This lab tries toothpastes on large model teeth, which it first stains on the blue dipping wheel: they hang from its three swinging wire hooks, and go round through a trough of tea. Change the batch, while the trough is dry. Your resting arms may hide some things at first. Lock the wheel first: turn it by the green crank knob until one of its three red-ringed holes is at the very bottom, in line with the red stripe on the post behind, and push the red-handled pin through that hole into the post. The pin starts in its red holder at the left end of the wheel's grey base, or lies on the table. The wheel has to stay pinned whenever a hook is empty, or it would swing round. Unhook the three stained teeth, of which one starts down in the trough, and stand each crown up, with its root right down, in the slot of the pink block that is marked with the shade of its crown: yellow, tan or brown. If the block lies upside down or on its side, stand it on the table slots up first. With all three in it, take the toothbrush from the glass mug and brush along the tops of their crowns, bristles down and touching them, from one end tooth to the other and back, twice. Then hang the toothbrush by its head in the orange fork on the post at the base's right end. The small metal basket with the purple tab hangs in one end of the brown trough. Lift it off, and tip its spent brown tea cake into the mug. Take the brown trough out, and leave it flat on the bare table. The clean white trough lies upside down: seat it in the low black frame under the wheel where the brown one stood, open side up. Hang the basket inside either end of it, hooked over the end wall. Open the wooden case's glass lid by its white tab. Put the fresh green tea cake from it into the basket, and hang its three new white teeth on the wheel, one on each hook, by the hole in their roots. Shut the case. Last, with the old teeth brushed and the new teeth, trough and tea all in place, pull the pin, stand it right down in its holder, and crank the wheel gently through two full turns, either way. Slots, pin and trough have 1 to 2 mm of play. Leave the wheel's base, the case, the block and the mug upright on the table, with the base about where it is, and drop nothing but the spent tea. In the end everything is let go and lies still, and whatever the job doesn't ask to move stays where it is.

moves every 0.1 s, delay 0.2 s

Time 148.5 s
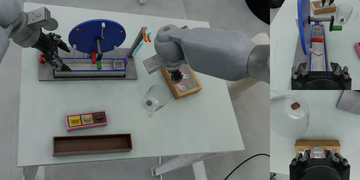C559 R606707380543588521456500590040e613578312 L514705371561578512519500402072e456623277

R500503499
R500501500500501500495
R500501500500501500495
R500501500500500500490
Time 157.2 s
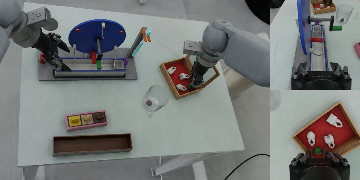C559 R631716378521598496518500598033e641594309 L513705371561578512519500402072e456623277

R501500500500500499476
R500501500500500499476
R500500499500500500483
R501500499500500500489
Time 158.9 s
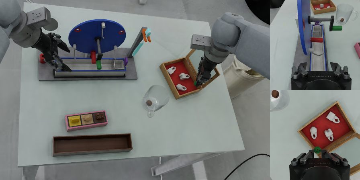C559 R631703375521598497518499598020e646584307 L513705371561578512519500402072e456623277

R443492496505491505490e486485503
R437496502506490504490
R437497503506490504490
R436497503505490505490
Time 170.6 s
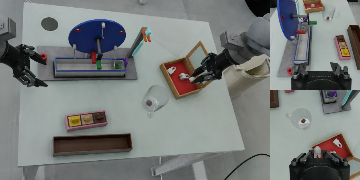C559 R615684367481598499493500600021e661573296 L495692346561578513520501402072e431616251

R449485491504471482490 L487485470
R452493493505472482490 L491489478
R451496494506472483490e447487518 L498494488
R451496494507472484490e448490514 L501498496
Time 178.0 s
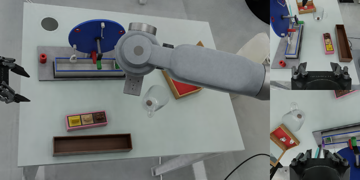C559 R561677367525586544403519518033e629593312 L488685333561578512519500402072e423609238

R561506518488523510500e530488491
R563504520490522511500
R562511520492522513500
R558518521493522514500
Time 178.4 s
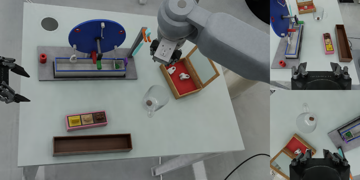C559 R584680374523596518410513542033e640592309 L488685333561578512519500402072e423609238

R544533521494518512500e510510496
R533544523496514509500e495514502
R522551521498509505500
R512554519498506503500
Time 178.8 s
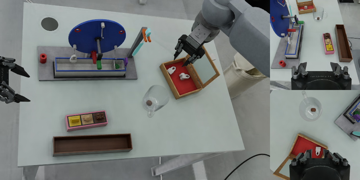C559 R604691385506600504424501565033e647597307 L488685333561578512519500402072e423609238

R505544514499504502500
R504534511500503501500
R505517506
R504506502
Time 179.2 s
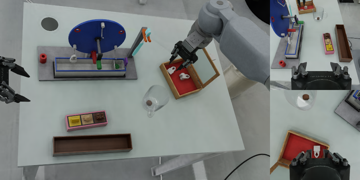C559 R606707390502600503427499569033e640605309 L488685333561578512519500402072e423609238

R502500501
hold
hold
hold
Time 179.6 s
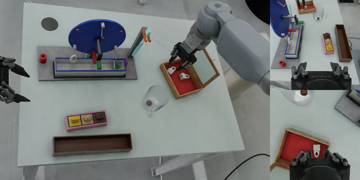C559 R607710391502600503428499570033e638608309 L488685333561578512519500402072e423609238

R501505500
R501509500
R501511499
R501508498
R501507499
R501508500
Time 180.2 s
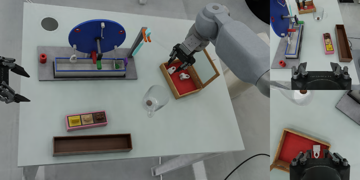C559 R607713392502600503428499569033e637609309 L488685333561578512519500402072e423609238

R501509499
R501508499
R501505499
R500503499
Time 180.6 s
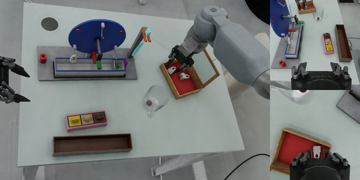C559 R607716392502600503428499569033e635610309 L488685333561578512519500402072e423609238

R500501500499500500476
R500501500499500500476
R501501499500500500483
R500501499500500500488
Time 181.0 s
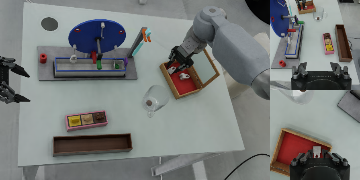C559 R607716392502600503428500569024e635611309 L488685333561578512519500402072e423609238

R500501499500500500488
R500501499499500500488
hold
hold
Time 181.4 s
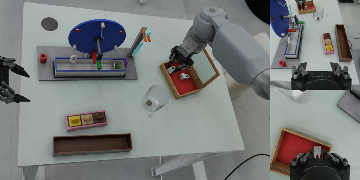C559 R607716392502600503428500569022e634611309 L488685333561578512519500402072e423609238

hold
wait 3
R500488499
R500476499
R493467500505498499490
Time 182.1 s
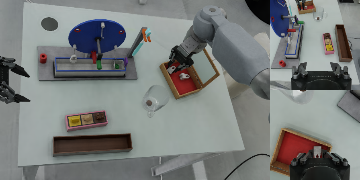C559 R608716391502600502428500569022e635610309 L488685333561578512519500402072e423609238

R487465499508496499490
R468469488514490497490
R456471483521486494490
R444473474522482493490
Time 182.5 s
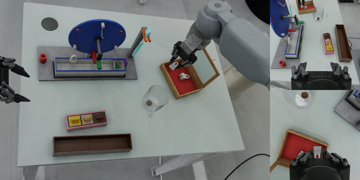C559 R605705391504599510426497567022e643603308 L488685333561578512519500402072e423609238

R443473472522481493490
R446472473523482494490
R447473473523482494490
R446474473523483493490e486495507
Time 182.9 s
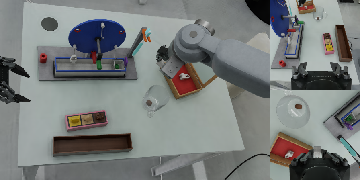C559 R585693383509590543413486547022e650595305 L488685333561578512519500402072e423609238

R445474473523483493490e476498510
R445475471522483493490
R448476472522483492490
R447474475522483493490e458500512
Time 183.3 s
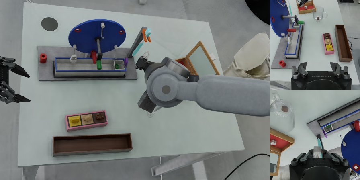C559 R563681372503565576403484518022e641593309 L488685333561578512519500402072e423609238

R448474475523483493490e458508510
R450479487520485493490
R450482500518486493490
R463484514515491496490e482519502
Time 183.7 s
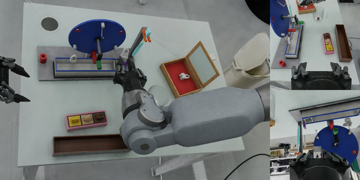C559 R544671363491541591401492494022e628593312 L488685333561578512519500402072e423609238

R474488518510495497490e498527499
R491498511503499499490
R497497505
R500498502
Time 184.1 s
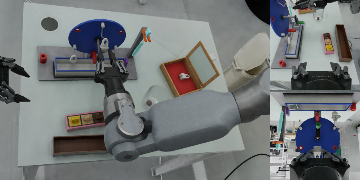C559 R530666367482525595402500481022e619599313 L488685333561578512519500402072e423609238

R500498501
R500498501
R500498501
R500498501
R500498501
R500498501
R499498501
hold
R499501501501500500490
R498503503502501499490
R498506504e505524497
R498506505e511529496
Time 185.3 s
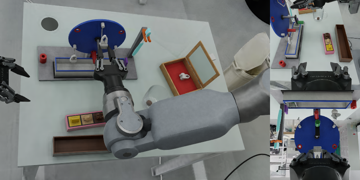C559 R530666368482524596402501481022e620601313 L488685333561578512519501402072e423609238

R503507504
R501504505
R499504505e508521495
R499503504e511525494
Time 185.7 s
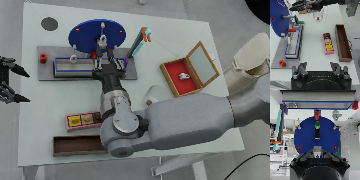C559 R529668369482523596402501481022e622609312 L488685333561578512519500402072e423609238

R502506503501501501490
R500505505503500501490
R500505504e504518495
R499505503502500500490e505522493
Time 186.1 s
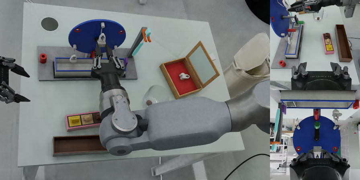C559 R529668371482521596402501481022e624614310 L488685333561578512519501402072e423609238

R500507504502501501490
R501506504
R500502501e503510496
Re503509497
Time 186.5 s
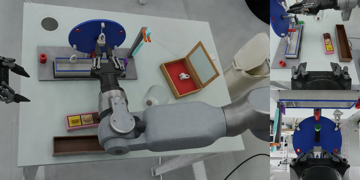C559 R529670373482518597402501482022e625620309 L488685333561578512519501402072e423609238

R501502499
hold
hold
hold
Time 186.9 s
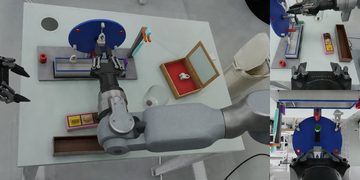C559 R529671373482518597402501482022e626622308 L488685333561578512519501402072e423609238

R499501500500500500514
R499500500500500500513
R500500500500500500510
hold
hold
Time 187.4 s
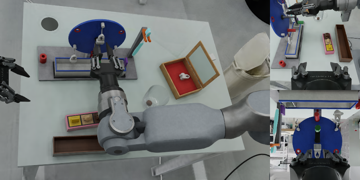C559 R529671373482518597402501482032e626622308 L488685333561578512519501402072e423609238

hold
hold
hold
hold
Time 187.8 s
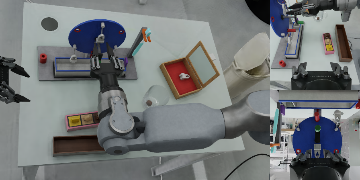C559 R529671373482518597402501482034e626623308 L488685333561578512519501402072e423609238

R504499489499501501500
R509497478498502502500
R527506486490509507500e521515490
R544516500482516512500e529520486
R556519510479521515500
R555517511479521515500
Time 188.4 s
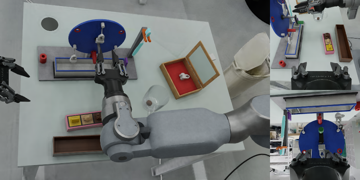C559 R539673369493530595401491495034e632625305 L488685333561578512519501402072e423609238

R555516512479521515500
R556516512479521515500
R557516513479522515500
R558517514479522514500
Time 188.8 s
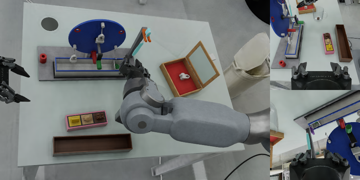C559 R558680373508556583406476525034e642628301 L488685333561578512519501402072e423609238

R558516515480522514500
R558517514480522514500
R559518514479522514500
R560519514479523514500e514486498
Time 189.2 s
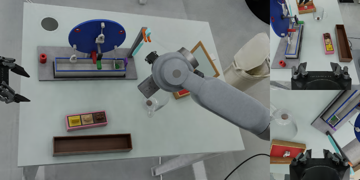C559 R583688379515583553427472563034e652627297 L488685333561578512519501402072e423609238

R561519515479523514500e510483502
R563517517479523513500
R557526514481521512500
R550534512483519511500
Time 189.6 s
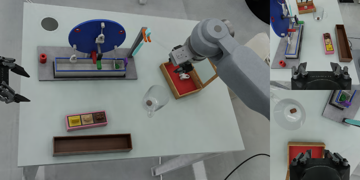C559 R606697384507598521455485588034e655624297 L488685333561578512519501402072e423609238

R535533506486514508500e480495513
R527527504490511505500e480493513
R516513504496506501500
R506505502
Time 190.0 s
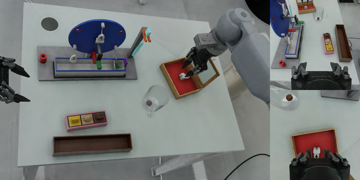C559 R620708387497600502473497596034e651623299 L488685333561578512519501402072e423609238

hold
hold
hold
hold
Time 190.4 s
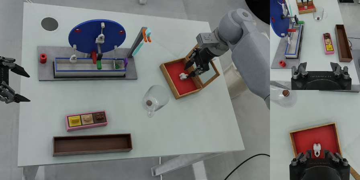C559 R623710388497600500476499597034e648622301 L488685333561578512519501402072e423609238

R499504500500499500500
R498508500
R499510499
R500509498499499500500
R500508498
R500508499e500495502
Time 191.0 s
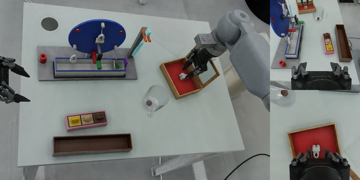C559 R622713389496600500475499597034e647622302 L488685333561578512519501402072e423609238

R500509498e501495502
R504507499
R501503500
hold
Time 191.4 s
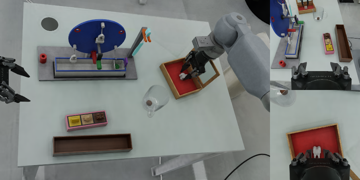C559 R622715388496600499475500597034e646622302 L488685333561578512519501402072e423609238

R500501499500500500476
R500501499500500500476
R500501499500500500483
R501501499500500500487
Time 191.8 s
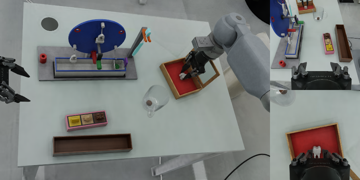C559 R622716388497600500475500597023e646622302 L488685333561578512519501402072e423609238

R501501499500500500487
R501501499500500500487
hold
hold
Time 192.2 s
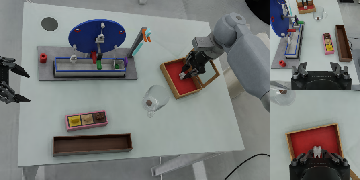C559 R622716389497600500475499597023e646622302 L488685333561578512519501402072e423609238

hold
hold
R500488499
R500476499
R493469501504496498490
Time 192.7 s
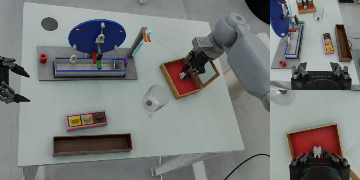C559 R622716388497600499475500597023e647622302 L488685333561578512519501402072e423609238

R484468502507492497490
R468477496513484493490
R457483493518478489490e522484492
R447487488519474488490e515484496
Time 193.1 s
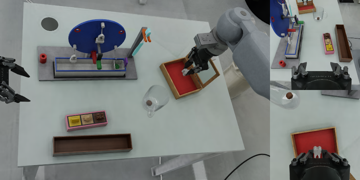C559 R618704388503600509466492594023e653618300 L488685333561578512519501402072e423609238

R448486488519474487490
R449486488520475487490
R448486487519475488490
R447487486519475488490
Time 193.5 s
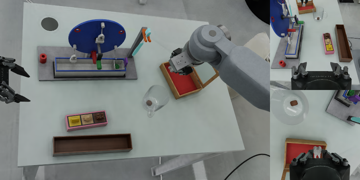C559 R600699384512593536438479576023e658614298 L488685333561578512519501402072e423609238

R447486488519475488490
R446488486519475487490
R448488487519476487490
R448489486519476488490
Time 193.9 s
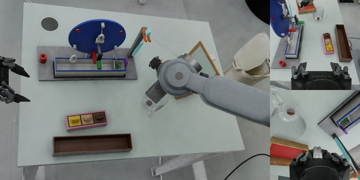C559 R580694380511576565413475543023e654613301 L488685333561578512519501402072e423609238

R450488487519476488490
R452496487518477487490
R453503488518478487490e477518504
R464513490514483490490e484526499
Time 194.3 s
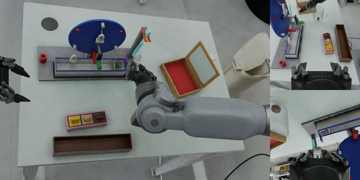C559 R560690374497553585401485505023e646613305 L488685333561578512519501402072e423609238

R477523492509488493490
R489514498505494496490
R497505500
R499498502
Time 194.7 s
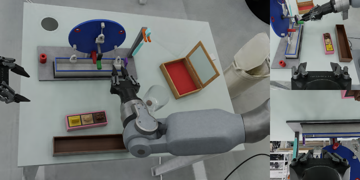C559 R547695369482538591402499481023e639620306 L488685333561578512519501402072e423609238

R499497502
R499497502
R499497502
R499497502
R499497502
R499498502
R499499501
hold
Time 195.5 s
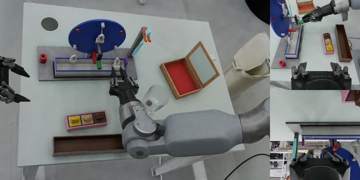C559 R547695369482538591402499481023e638620306 L488685333561578512519501402072e423609238

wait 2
R500501502
R500504504502500500490
R499505505
R500508504e504514493
R500505503e507514492
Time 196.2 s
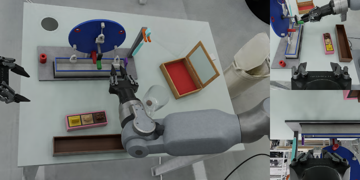C559 R546695371482536592402500481023e638621305 L488685333561578512519501402072e423609238

R502505504
R500504505
R500503504
R500505503501500500490e502512494
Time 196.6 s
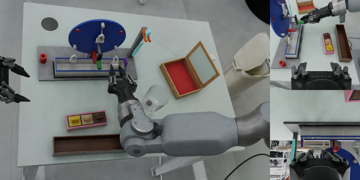C559 R546697372482536592402500481023e638625304 L488685333561578512519501402072e423609238

R499506504503500501490e502516492
R502507503
R502506504502500500490
R499504505504500501490
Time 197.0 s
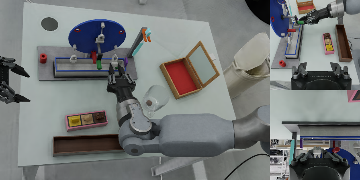C559 R546698374482533593402500481023e638629302 L488685333561578512519501402072e423609238

R499505503e500514493
R500505499e503511494
R501502500
R502501501
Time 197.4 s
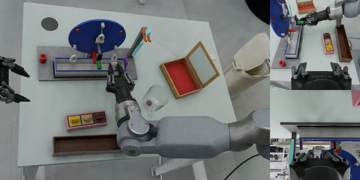C559 R545699375481529594402500481023e638632301 L488685333561578512519501402072e423609238

hold
hold
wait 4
R500500500500500500514 L506502506507501502460
R500500500500500500513 L513504512514501503460
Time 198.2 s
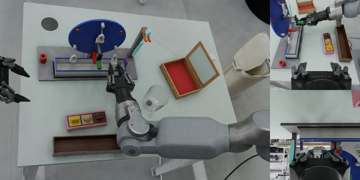C559 R545700375482529594402500481023e638633300 L488685333561578512519501402072e423609237

R500500500500500500510 L524507515521502505468
L529509519526502506486
R505496489499501500506e510507493 L535509519528504506495
R509491478499502500506e517507490 L536510519529504507500
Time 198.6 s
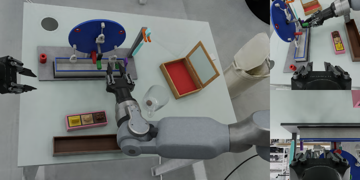C559 R545700375482529594402500481035e639633300 L493688341556576532519526405033e422610234

R527490486492509505505 L536511519529503507500
R543488501485516508500 L536511517528503506500
R554480515484521509500 L536511518528503506500e510529505
R553477516485522510500e524489493 L534513520528503507500e514535509
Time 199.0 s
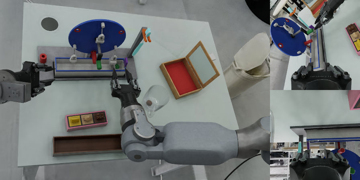C559 R554698371490537592401496491040e645634297 L504691352549562561511566425030e423615232

R554479515485522510500e522490493 L533512521528502506500
R555481515484522509500 L529512523529501507500
R556479516485522509500 L526516521527501507500
R557478518485523509500 L525516521526501507500
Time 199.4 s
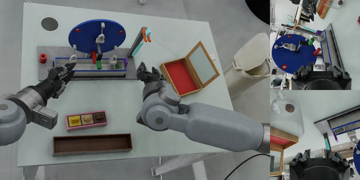C559 R577692377511559580404485525041e654629295 L518694363547535581500592461030e429628236

R558480518484523509500 L516514518520500506500
R558480519485523509500 L511514514514500504500
R560480519485523508500 L503508508507500503500
R560482517484523508500e501470510 L499506503
